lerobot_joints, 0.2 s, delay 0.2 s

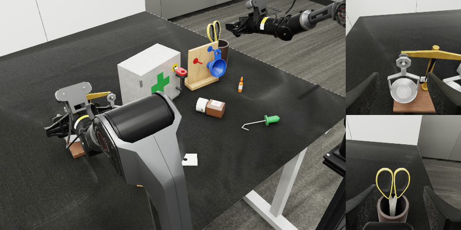R joints -13 107 -69 -34 -27 23, 554 -432 211, 97 -3 -24, -1 -100 7, 67. L joints -2 103 -52 5 -27 -3, 501 263 175, 92 -14 -35, -15 -99 0, 66. Camera -143 470 685, 59 -50 -64, -65 -76 -1
{"right_j1.pos": -13.2, "right_j2.pos": 106.9, "right_j3.pos": -69.4, "right_j4.pos": -34.0, "right_j5.pos": -26.6, "right_j6.pos": 23.0, "right_grip.pos": 63, "left_j1.pos": -1.7, "left_j2.pos": 103.0, "left_j3.pos": -52.4, "left_j4.pos": 5.4, "left_j5.pos": -27.0, "left_j6.pos": -3.5, "left_grip.pos": 61}

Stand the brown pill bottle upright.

{"right_j1.pos": -6.5, "right_j2.pos": 94.1, "right_j3.pos": -64.1, "right_j4.pos": -22.7, "right_j5.pos": -4.6, "right_j6.pos": 12.8, "right_grip.pos": 63, "left_j1.pos": -5.5, "left_j2.pos": 91.5, "left_j3.pos": -52.3, "left_j4.pos": 2.1, "left_j5.pos": -9.1, "left_j6.pos": -6.0, "left_grip.pos": 62}
